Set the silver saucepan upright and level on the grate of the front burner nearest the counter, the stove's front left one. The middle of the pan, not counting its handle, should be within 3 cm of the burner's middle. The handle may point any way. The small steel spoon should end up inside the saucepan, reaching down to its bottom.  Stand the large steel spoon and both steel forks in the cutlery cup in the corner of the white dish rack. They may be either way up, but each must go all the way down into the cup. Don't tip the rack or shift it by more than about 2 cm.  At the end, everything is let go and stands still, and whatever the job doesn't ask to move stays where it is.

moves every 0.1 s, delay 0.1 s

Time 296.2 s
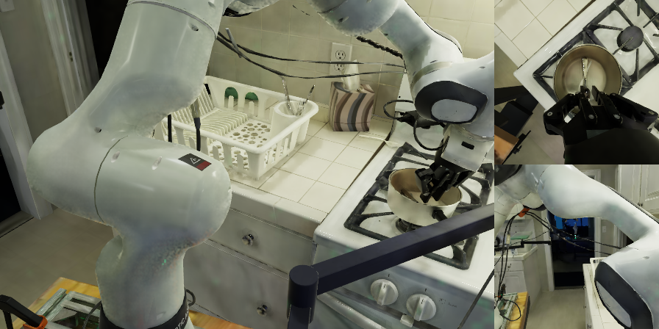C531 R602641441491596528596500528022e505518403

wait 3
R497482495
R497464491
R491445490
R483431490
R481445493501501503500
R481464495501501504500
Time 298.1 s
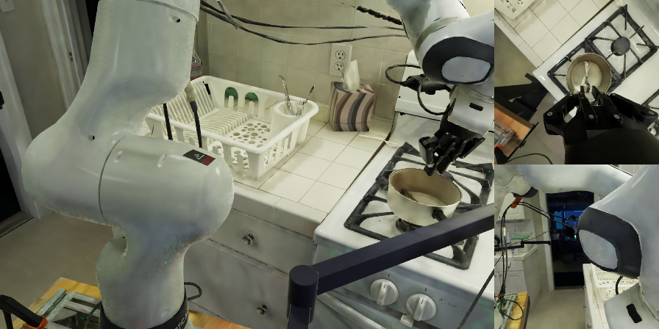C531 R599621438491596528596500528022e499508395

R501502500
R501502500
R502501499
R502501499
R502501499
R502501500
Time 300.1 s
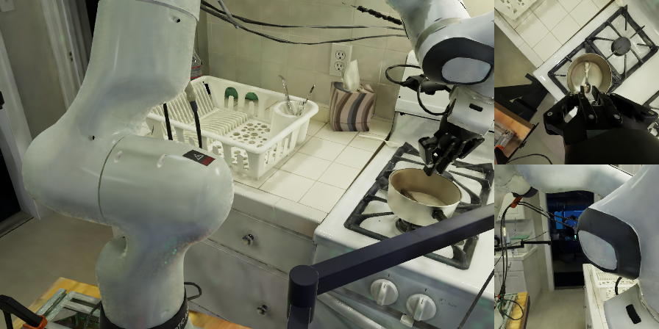C531 R599622438491595528596501528022e499508395

done
